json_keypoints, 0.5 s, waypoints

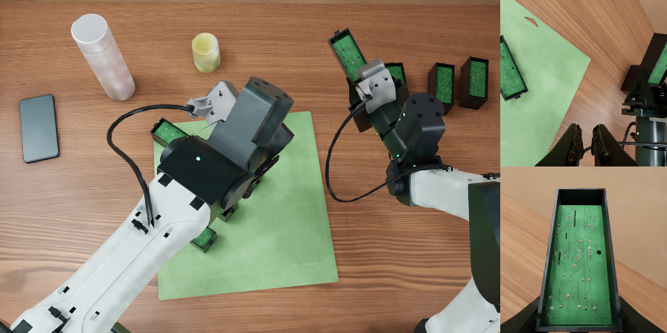R 487 -169 139, 93 30 -23, 36 -86 35, 40. L 330 17 237, 56 -28 -78, 44 -69 58, 5. Camera 45 49 863, 35 -1 -94, -2 -100 1
{"right": {"points": [375.7, -205.4, 166.4, 476.1, -143.5, 129.0, 497.8, -195.3, 149.8]}, "left": {"points": [262.3, 51.0, 330.0, 335.5, 8.3, 244.2, 324.4, 25.5, 229.8]}}

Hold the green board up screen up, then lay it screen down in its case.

{"right": {"points": [362.2, -203.3, 218.8, 458.1, -127.7, 209.1, 475.3, -161.5, 240.6]}, "left": {"points": [229.8, 32.6, 334.2, 328.7, -6.1, 277.0, 321.7, 9.1, 259.7]}}
